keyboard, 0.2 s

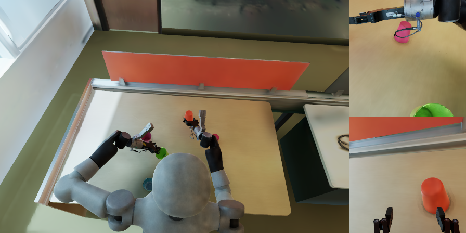R 139 1194 746, -31 43 85, 94 30 19, 69. L -73 1174 510, 77 63 10, 36 -30 -88, 2. Camera 1344, 2 84 54, 100 -3 0

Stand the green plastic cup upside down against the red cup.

R> a1 r12 s18 k1 q1 j5 L> d6 r9 w6 q1 l5 x2
